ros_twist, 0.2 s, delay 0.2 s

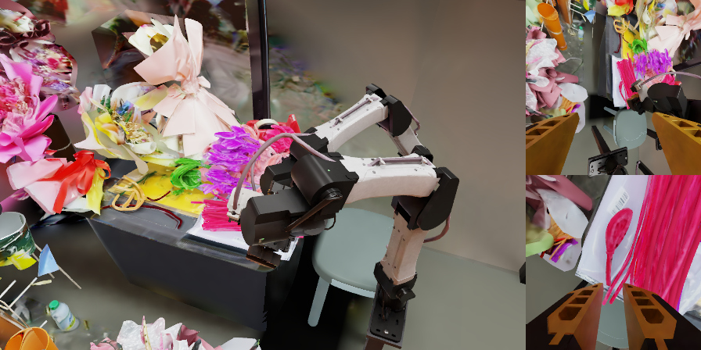R 314 149 91, 21 12 -97, 52 -85 0, 23. L 288 351 320, 56 -35 -75, 1 -90 43, 94. Camera 99 824 931, 27 -68 -68, -93 -36 -1

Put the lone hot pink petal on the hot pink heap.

right_twist: {linear: {x: 0.020, y: 0.045, z: -0.066}, angular: {x: 0.01, y: -0.01, z: -0.13}}
right_gripper: {position: 0.023}
left_twist: {linear: {x: 0.000, y: 0.000, z: 0.000}, angular: {x: 0.00, y: 0.00, z: 0.00}}
left_gripper: {position: 0.094}
